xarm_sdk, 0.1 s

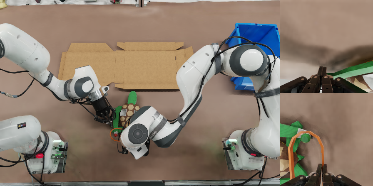R 4 103 60, 3 21 -98, -99 14 0, 4. L 102 185 22, -68 -35 -64, 47 -88 -1, 0. Camera -96 21 1036, 36 0 -93, -1 -100 0
right.set_servo_cartesian([3.7, 103.2, 60.5, 179.9, 12.4, -97.8])
right.set_gripper_position(36)
left.set_servo_cartesian([102.3, 185.0, 21.8, -179.1, 50.2, 28.6])
left.set_gripper_position(0)

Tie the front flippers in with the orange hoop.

right.set_servo_cartesian([4.0, 102.8, 62.1, 180.0, 12.4, -97.9])
right.set_gripper_position(0)
left.set_servo_cartesian([103.1, 185.1, 22.5, -179.7, 50.4, 28.1])
